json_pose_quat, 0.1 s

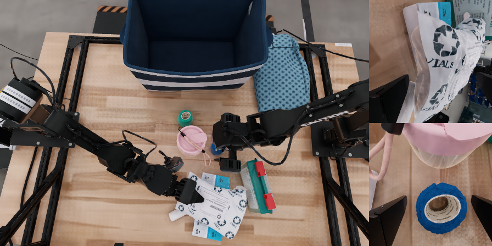R -45 -79 32, 1 44 -90, 100 -3 -1, 80. L -205 3 69, -30 -78 -55, -19 -52 83, 80. Camera -226 27 797, 32 1 -95, 4 -100 0
{"right": {"position": [-0.045, -0.079, 0.032], "rotation": [0.162, -0.698, -0.678, -0.161], "gripper": 0.080}, "left": {"position": [-0.205, 0.003, 0.069], "rotation": [0.465, 0.867, -0.155, -0.089], "gripper": 0.080}}

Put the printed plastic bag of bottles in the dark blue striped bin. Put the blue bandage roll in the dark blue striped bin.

{"right": {"gripper": 0.040}, "left": {"position": [-0.204, 0.003, 0.069], "gripper": 0.040}}
